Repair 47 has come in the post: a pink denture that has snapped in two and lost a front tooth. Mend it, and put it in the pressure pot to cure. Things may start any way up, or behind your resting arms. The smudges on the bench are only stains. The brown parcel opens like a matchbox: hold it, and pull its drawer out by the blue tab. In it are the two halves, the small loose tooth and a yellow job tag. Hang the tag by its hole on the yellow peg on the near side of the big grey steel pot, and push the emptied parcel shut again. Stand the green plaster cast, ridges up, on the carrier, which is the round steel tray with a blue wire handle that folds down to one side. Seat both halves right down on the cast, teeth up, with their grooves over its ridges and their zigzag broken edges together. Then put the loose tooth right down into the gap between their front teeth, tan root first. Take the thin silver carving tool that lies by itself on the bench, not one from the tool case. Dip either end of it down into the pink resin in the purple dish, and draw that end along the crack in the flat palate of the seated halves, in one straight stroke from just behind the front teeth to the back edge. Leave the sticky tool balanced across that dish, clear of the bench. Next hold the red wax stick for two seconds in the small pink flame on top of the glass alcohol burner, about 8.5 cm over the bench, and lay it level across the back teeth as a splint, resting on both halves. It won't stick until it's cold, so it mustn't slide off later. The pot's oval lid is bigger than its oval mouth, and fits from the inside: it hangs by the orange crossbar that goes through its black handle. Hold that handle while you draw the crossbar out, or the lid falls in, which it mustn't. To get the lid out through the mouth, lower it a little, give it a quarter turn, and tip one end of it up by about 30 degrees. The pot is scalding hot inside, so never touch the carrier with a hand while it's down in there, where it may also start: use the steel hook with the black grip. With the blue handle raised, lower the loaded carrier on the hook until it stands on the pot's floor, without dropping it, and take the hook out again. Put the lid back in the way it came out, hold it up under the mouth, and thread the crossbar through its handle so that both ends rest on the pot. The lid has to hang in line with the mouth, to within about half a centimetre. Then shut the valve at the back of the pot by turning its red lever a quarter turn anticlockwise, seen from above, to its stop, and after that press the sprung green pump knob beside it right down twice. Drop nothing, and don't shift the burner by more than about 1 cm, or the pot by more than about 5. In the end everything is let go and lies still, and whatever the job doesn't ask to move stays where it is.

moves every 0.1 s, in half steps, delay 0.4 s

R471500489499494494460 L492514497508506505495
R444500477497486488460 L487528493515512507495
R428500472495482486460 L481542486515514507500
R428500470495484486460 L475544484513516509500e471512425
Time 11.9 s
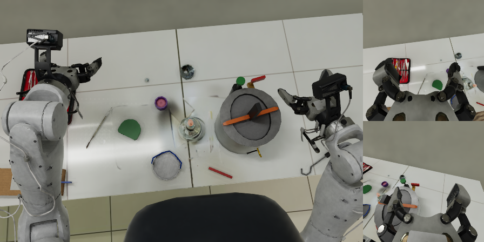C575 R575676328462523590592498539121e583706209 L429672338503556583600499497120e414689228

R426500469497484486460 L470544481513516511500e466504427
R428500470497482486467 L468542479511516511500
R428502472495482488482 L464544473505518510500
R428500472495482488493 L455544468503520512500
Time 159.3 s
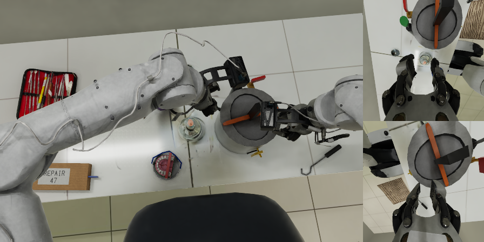C575 R564699299460592500508503600026e616596240 L522685313543589513528501404038e427621265

R509504537501480508500 L556494483501502492500
R506504521502488504500 L533498491
R511506515500492502500 L527498494500500498500
R507502515500490504500e472492526 L529498495500498496500
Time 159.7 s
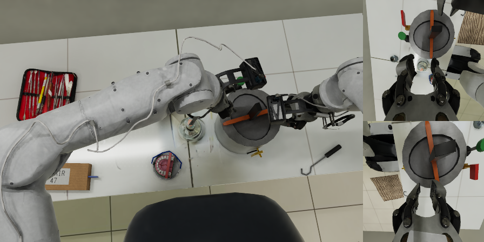C575 R567700306456590493491503600026e618603245 L533684311547587515529501404038e432623267

R507502517500490502500e472494526 L531498491
R507504515500492500500 L523500494
R505504510500494502500 L521498494500500498500
R501500510502494502500 L518498496
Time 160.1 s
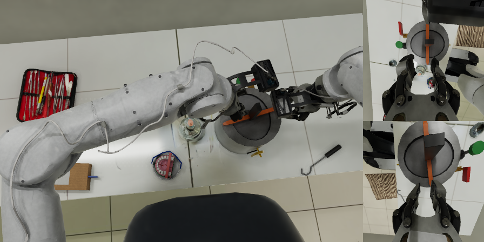C575 R568700310453588490481501598026e613603251 L539683309549586515529500404038e436624267

R501500510502494502500e470490519 L519498494500500496500
R499500510500494504500e462486523 L518500496
R507502509500494500500 L517500493
R506504505 L510500495
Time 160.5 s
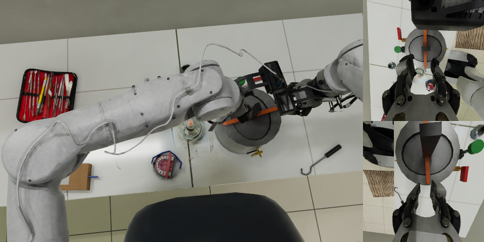C575 R570701313453587487475501597026e609603255 L543683309551585516530500405038e439624268

Re490498505 L504500498
Re490496505
hold
hold
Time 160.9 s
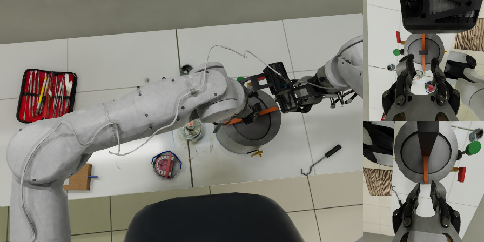C575 R570701314452587486471500596026e605601258 L546682308552584516530500405038e441625268

R496498502
R496498502
hold
hold
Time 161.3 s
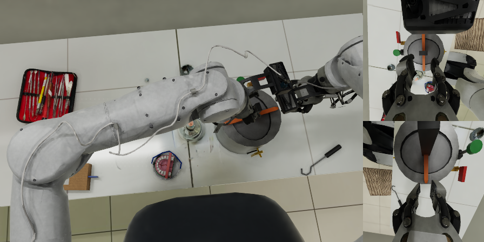C575 R570701314453587486471500596026e604601258 L546682308552584516530500405038e441624268

Le502472496
Le509442491
L496502504e515426487
L493502505e520426484
L491502505e515450487
L491500507
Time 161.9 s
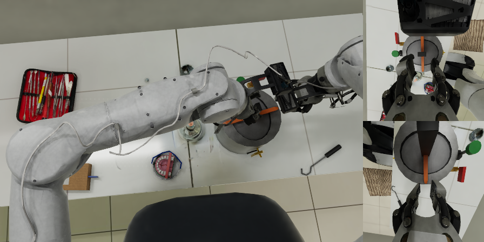C575 R570701315452587486471500596026e604601258 L547682307553583515530498405038e441622267

L496500502
hold
hold
hold
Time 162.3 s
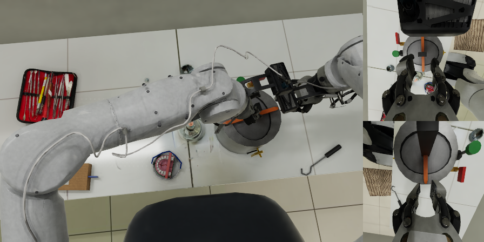C575 R570701315452587486471500596026e604601258 L547682308552584516530499405038e444611265

R494510499 L508516503
R490518499 L516528505
R490522495e468494519 L516534505
R494514495e460488519 L508522505
R503514492 L506516503
R503514494 L508516503
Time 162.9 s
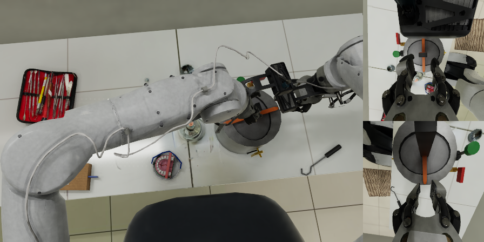C575 R569702315452587486471499596026e603601259 L548684308552584516530500405038e446611265

R499514494 L508518503
R498512496e467494515 L506516503
R498512496e460492517 L506514503
R503514492496498496500 L506516503
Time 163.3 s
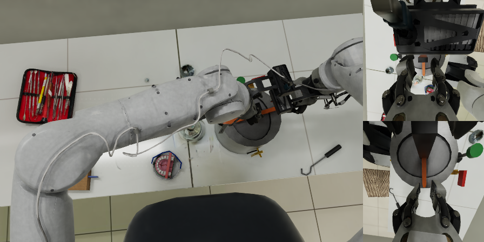C575 R567704315452586486471499596026e598600261 L550688309552584516530500405038e448613266

R503514492 L506516503
R500508496498500498474 L504510502502500500462
R502504500500500500474 L502504502502500500462
R502502500500500500486 L500502500500500500474
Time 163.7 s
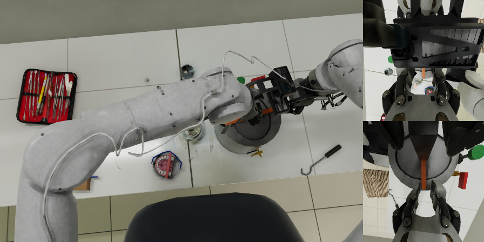C575 R566706315452586486471499596026e594599263 L552690309552584516530500405038e450615266

R502502498500500500491e492498503 L498502500500500500476
R502502498500500500491 L498502500500500500476
R502502498498500498491 L498504498500500500476
L498504498
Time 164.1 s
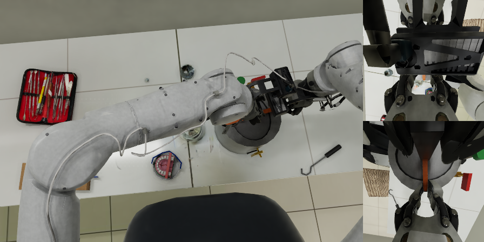C575 R566707314452587485470500595011e593599264 L553692310552584517530500405024e451616266

L498502500
hold
hold
hold
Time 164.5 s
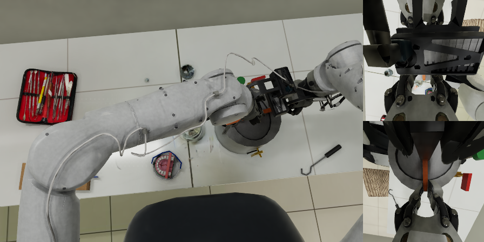C575 R566707314452587485470500595011e592599264 L553692310552583517530501405025e451616266

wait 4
R522500506
R543500512 L500502500498500502490
R557500517
R559500519
R557500519
R557502519e499518512
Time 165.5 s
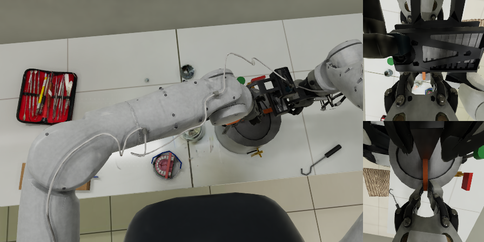C575 R568707314452586484470501595011e592600265 L553691310552584517530500405025e451616266

R557502519e495520514
R561502519
R563502520
R564500520
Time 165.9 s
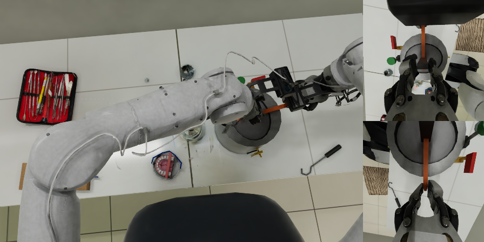C575 R578706317451586484470501595011e595604266 L552692310552584516530500405025e451616266

R570496520
R572490523502502500491 L502496500
R563492520 L502496500
R560502507502516498491 L502496500
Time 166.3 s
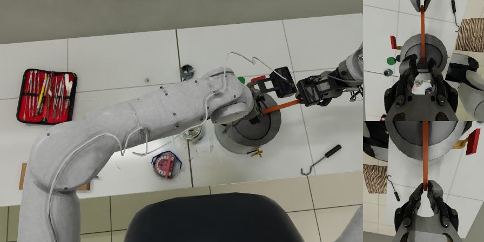C575 R588706321452586484470501595011e596609268 L552692310551584516530500405025e452616266

R560510497502528498491 L502496500
R552516485500536500491 L498510504497494494490
R534518479500536500491 L491526507491490487490e475534508
R524522474500536500491 L479534510483484484490e461546511
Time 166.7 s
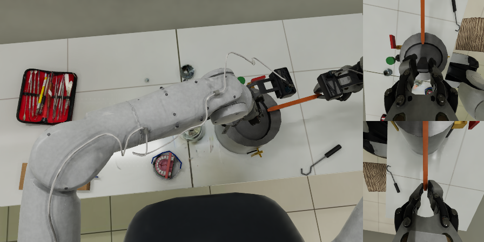C575 R601705324452586486473500596011e599616269 L552692309551584516530500405025e451616266

R520522474502536502491 L477530512478478480490
R514524473502538502491 L479524514476476478490
R512526473500538502491 L477526514476476478490
R506532474500536502491e505482484 L475522514478476476490
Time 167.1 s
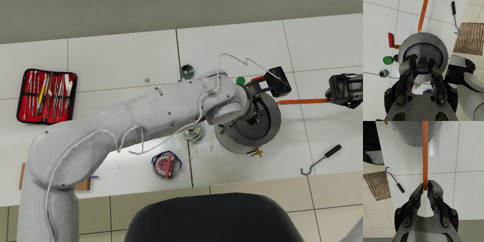C575 R610709322451587498497500600011e606614264 L551696310555582515534494406025e449620267

R504540474500536500491e501486492 L471520513478478476490
R500550472498534500491 L471514511482476474490
R495554471500536500491 L471508509486472475490
R488560473500536500491 L478498498492470481490
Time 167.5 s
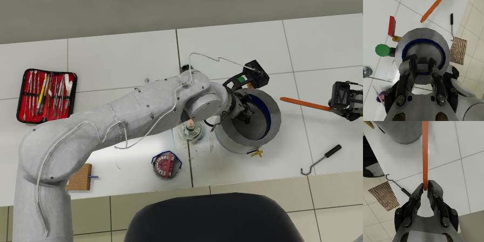C575 R614715317452587512525500597011e611610258 L547701313565575512546473415025e440629268

R483564470498534502491 L487492491497468488490
R486542481498520502491 L497488488499480492490
R485540483498516502491 L495490488499480492490
R487546493502522500491 L491486493501468490490
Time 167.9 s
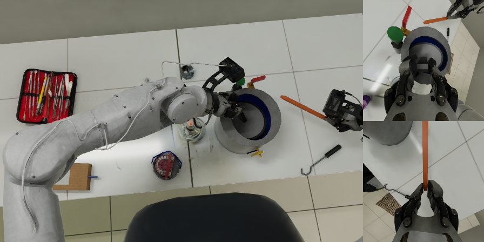C575 R614726312457587525549499587011e612609256 L541704315574565518555456429025e430636266

R487546487500516502491 L491486485501464490490
R491534491500508502491 L496486480499466490490
R496528502 L498486480499466490490
R498526504 L496486480501464488490
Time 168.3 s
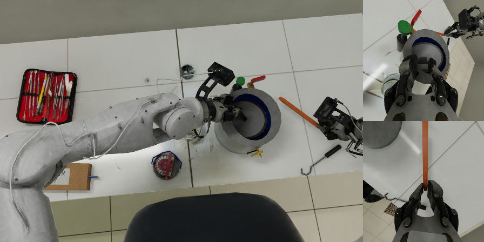C575 R612735309462587532564500577011e613611257 L539702314573561532566452442025e424639265

R499516506 L502488480497466494490
R499504506 L504490482490468499490
R500500504e509502493 L511484489490474499490
L513486491490478499490e534512507
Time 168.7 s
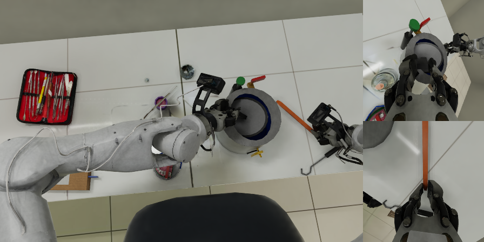C575 R611743307463587533568501573011e614616258 L537700312565556551576448461025e421645263

L509490495492480499490e531500509
L506488499496484502490
L504490500496484502490
L506492499494484499490
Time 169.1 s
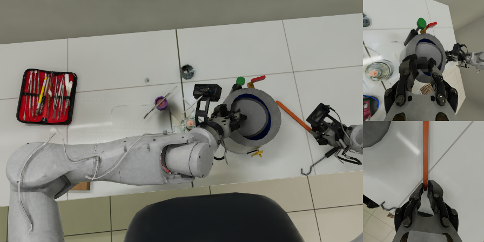C575 R611744307463587533568501573011e615617258 L536699309552560561583447482025e425654262

L504490500496482500490
L502490502494480499490
L504490498492480501490e535478511
L506488501492476501490e539482510
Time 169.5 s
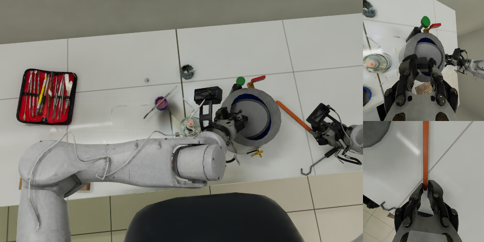C575 R611744307463587533568501573011e615617257 L537698308543564563585447496025e430654263

L517474508496482502490
L527466510498490504490
L531460515499494506490e549442512
L531460515499494506490e549432512
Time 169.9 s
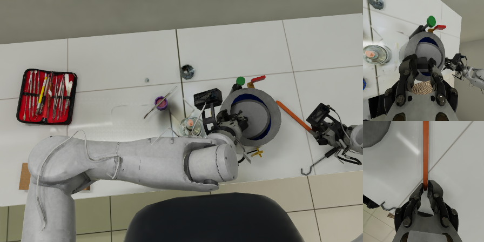C575 R611744307463587533568501573011e615617257 L537698307533569564584448513025e437651265

L529458517501494506490
L529458517499496506490
L519472512e530442501
L515472511502496504490e528436499
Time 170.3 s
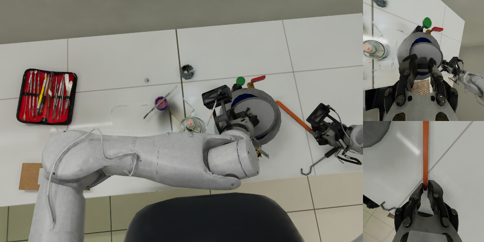C575 R611744307463587533568501573011e615617257 L542693307526573563585451521025e446644267

L509472513501496508490
L515468511501498506490
L507474511501498506490e525444492
L505476507502498504490e521436490
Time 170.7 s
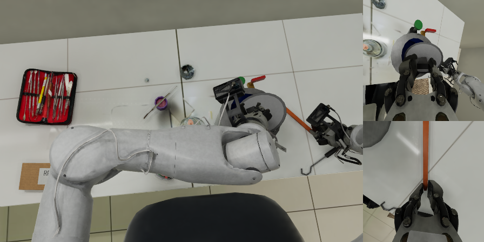C575 R611744307463587533568501573011e615617257 L547688309522575562586455525025e454634268

L499474510503498506490
L499478510501498506490
L501482506e519452486
L501480506502498504490e522442482
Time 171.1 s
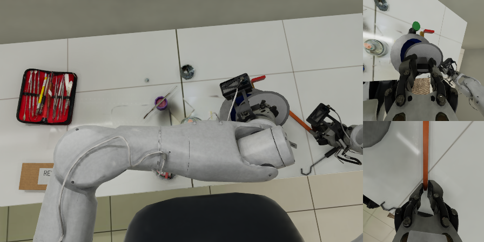C575 R611744307463587533568501573011e615617257 L549684309518577561587459526025e459625266

L497482510503498506490
L499488510
L500496504
L500496504
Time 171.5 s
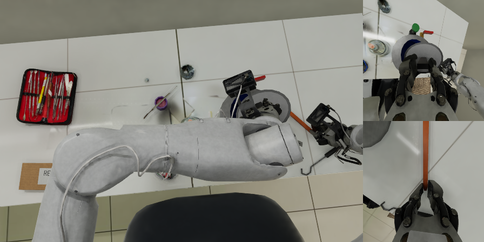C575 R611744307463587533568501573011e615617257 L549681309515578560588462528025e462617265

L500498504
L500498504
L500496504
L500496504
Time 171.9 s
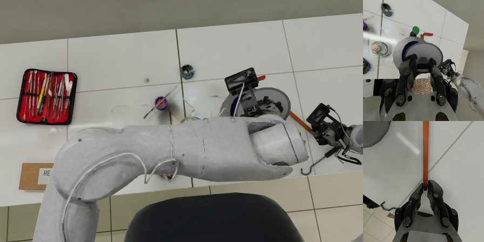C575 R611744307463587533568501573011e615617257 L549679310513578561589464528025e464613263

L500496504
L500496504
L500496504
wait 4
R500500504500498498515
R500500504500498498515
R500498502500500500512
R500498504
R498498504
R500498504
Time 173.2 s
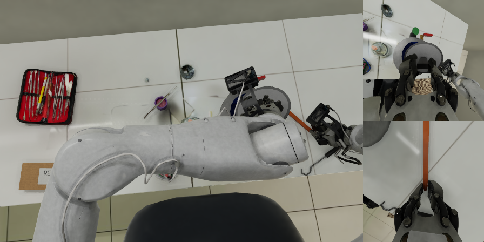C575 R611744307463587533568501573017e615617257 L549679310513578561589464528025e464613263

R498498504
R502474502498508500500 L476490494505510492490
R504452498496514500500 L453478490507520487490
R508458497492524501500 L435474486505524486490e388454500
R511476493490532501500 L435478482505524488490e393442484
R511490491488532501500 L424478493509522495490
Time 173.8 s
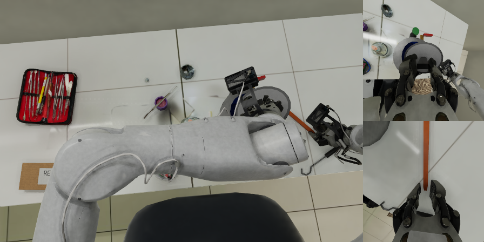C575 R611744307464587533569501573024e615616257 L548679310514577562589463526025e461612263

R511492491488530501500 L422484499506518499490
R507494495492520501500 L444492499502512500490e442462475
R507496493492522501500 L448494501502512500490e453456468
R509496491490528501500 L433490506508514505490
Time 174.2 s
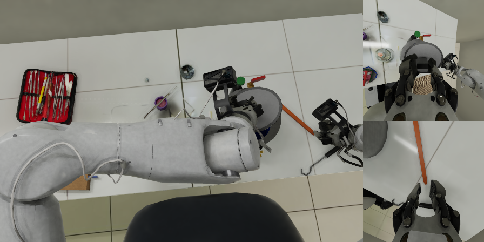C575 R613738305470589533581506558024e614610255 L537673309531572562588454509025e442605263

R507496495492520499500 L441494509506508505490
R507496495492520499500 L445498505502510504490
R511496493490528501500e505492490 L437496506503514506490e451474464
R509494495492520501500e505494488 L443496509504506504490e463474467
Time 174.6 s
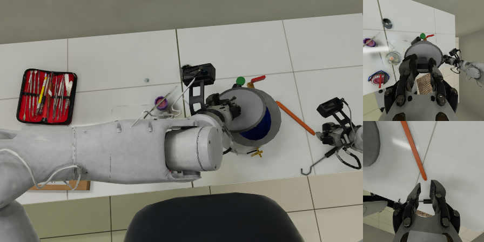C575 R615738303475592531591511541024e613608255 L525671309538570560589454498025e428599258

R506494497494520501500 L445498507503506506490
R507496495492528501500 L437500508503512508490
R505496494492522501500 L443500511503508506490
R507496495492520501500 L445500509501506508490
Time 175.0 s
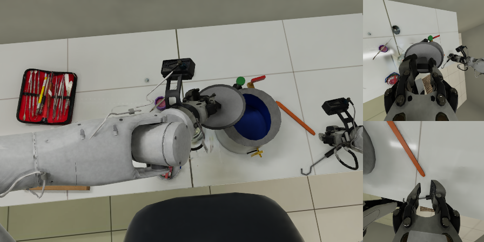C575 R617737301480594528596513525024e613606254 L513670311540570559590457489025e417595252

R511496493490526499500 L437504506501510510490
R508494497492520499500 L445502509503506508490
R506494497492520501500 L445506509501506508490
R510496495492528501500 L439508507501510512490
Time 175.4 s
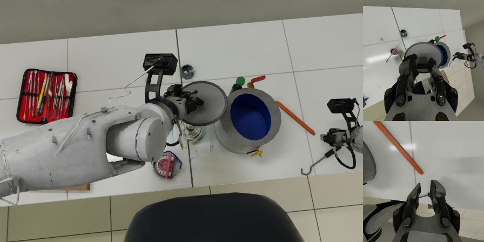C575 R619737300484595525599515507024e613605253 L502670312541570558591462482025e410593246

R508494501494522499500 L445506509501504508490
R506494499494522501500 L445506509501504510490
R506494497490526501500 L437510508499508514490
R506496499494520499500 L445508511499504510490
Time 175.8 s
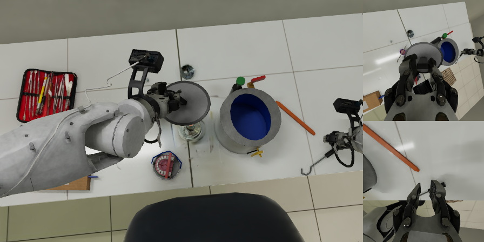C575 R621737297488597521598515489024e613605253 L491671314539573556592470475025e405591241

R506496501494520499500 L447510511501504512490
R509494495490528501500 L437516508499508516490
R506494499494520501500 L447512507499504512490
R508496501494520501500 L447512511499502512490
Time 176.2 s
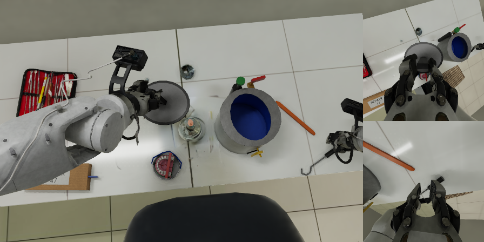C575 R623737295491598516595514471024e613604252 L480673315536576555593478470025e402590236

R508496497490526501500 L441516509499506516490
R508496499494522499500 L447514509499504514490
R506496499496518500500 L457512506499502510490
R504496498494518501500 L461510505499502510490
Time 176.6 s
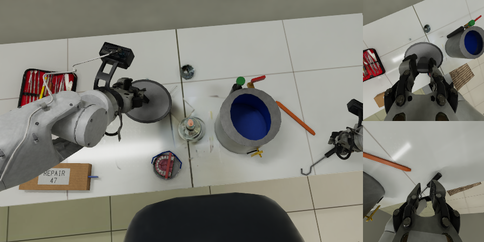C575 R624736294493599511589512456024e613604252 L469676317531579553593487466025e400589233

R504496500494514501500 L461510505499502510490
R504498502498512500500 L469508505499502508490
R504498500498510500500 L476508504499502506490
R502498502498506500500 L486504503e492506497
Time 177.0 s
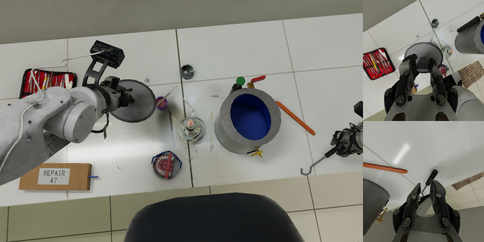C575 R626736292494600506581509441024e614605252 L459679318525582551593495463025e400588232

R504498500496514502500 L494502501e492506499
R507498495492524501500e511508493 L500500500
R509498495492522501500
R506496501494522501500
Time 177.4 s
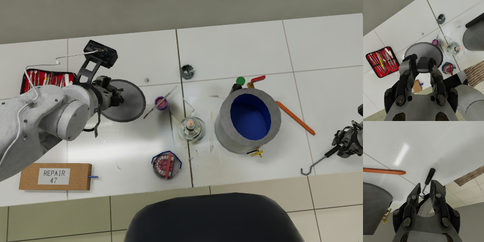C575 R627736291494600504576507435024e614605252 L453680319521584551592501461025e400588231

R508494499492526501500
R508496497492522501500
R504498502496510500500
R500500504
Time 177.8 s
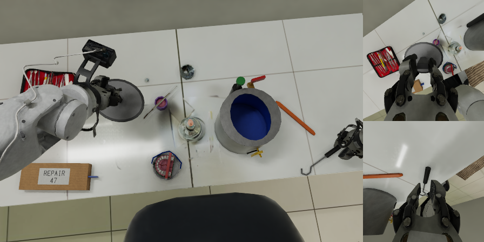C575 R628735290494600498565503424024e615606251 L453680319521584551592501461025e399589231

R498498504
R500498504
R500498504
R500498504
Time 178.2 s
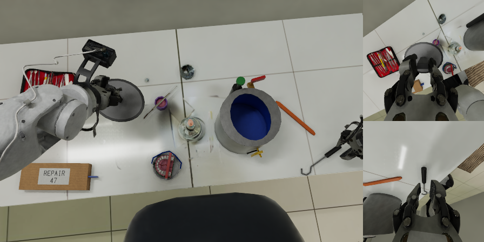C575 R630735289493600494556499417024e616607252 L453680320521584551592501461025e399589231

R500498504
R500498504
R500498504
R500498504
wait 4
R500516502
R500528502
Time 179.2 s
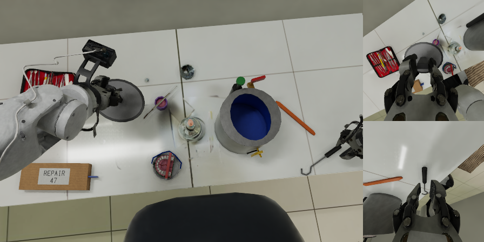C575 R629735289493600495556500417024e616607252 L453680319521584551592500461025e399589231

R498532498
R498520496
R498516498
R500516500
R500518498
R500518498
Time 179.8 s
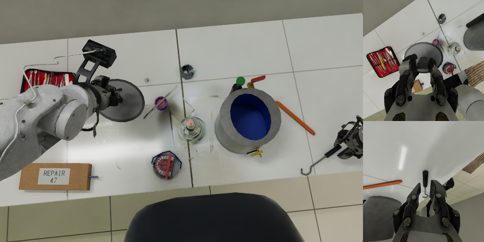C575 R629739290493600495556499417024e616610253 L453680319521584551592500461025e399589231

R498518498
R498518498
R498512498
R500506498500500500477
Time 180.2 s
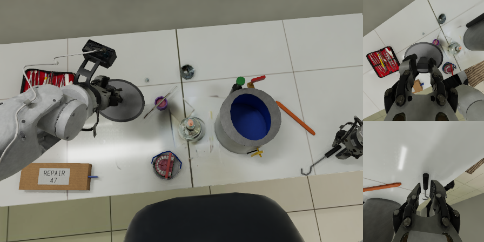C575 R630742290493600495556499417024e616613254 L453680319521584551592500461025e399589231

R500502498502500500477
R500502498500500502487
R500502496500500502488
R500502496500500500487
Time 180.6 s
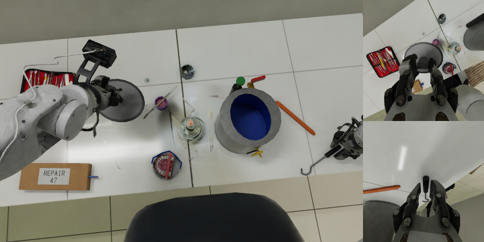C575 R629744290493600495556499417019e617614255 L453680319521584551592500461025e399589231

R500502496
R499502494
R501502494
R501502494
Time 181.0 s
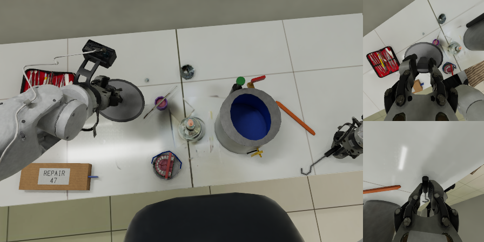C575 R629744290493600496556500417014e617614255 L453680319521584551592500461025e399589231

R500502496
R500502496
R501502494
R501502494
R500502496
R500502496
R500502496
R501502494
R501502494
R500502496
R500502496
R500502496
R500502496
R500502496
R500502496
R500502496
R496470498502494500490
R494438499504490502490
R485422511512480505490
R478426516518472506490
R473430512517468508490
R473430512517468508490
